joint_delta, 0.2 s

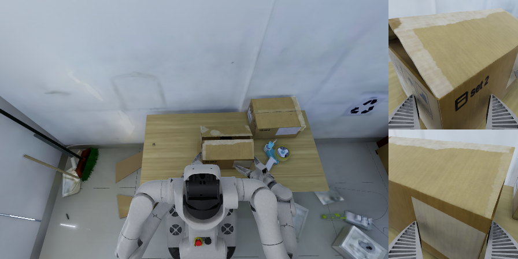R joints -124 -10 37 -141 19 -6 42, 272 -270 108, 76 43 -48, 50 -87 1, 120. L joints 104 25 27 -156 13 37 -9, 283 -52 107, 67 -56 -48, -65 -76 -2, 120. Camera -198 15 1373, 48 1 -87, -1 -100 -2

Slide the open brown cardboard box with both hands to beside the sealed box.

R499502506510511514512499 L492496521503503499500499
